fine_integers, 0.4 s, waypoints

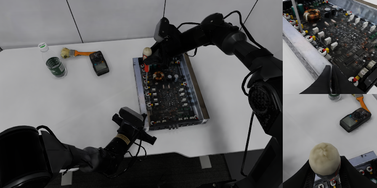R 424 -92 212, 15 77 -62, 97 -25 -7, 28. L 272 -61 62, 72 -53 -45, -60 -80 0, 0. Camera 16 -33 700, 48 -4 -87, -9 -100 0
42408,-9246,21188,-19203,-14387,-8563,2809,27159,-6136,6250,23032,-7654,14225,0

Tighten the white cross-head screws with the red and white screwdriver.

42037,-8396,18646,-23014,-11432,-8845,0,26179,-5028,3661,23789,-8150,13304,0
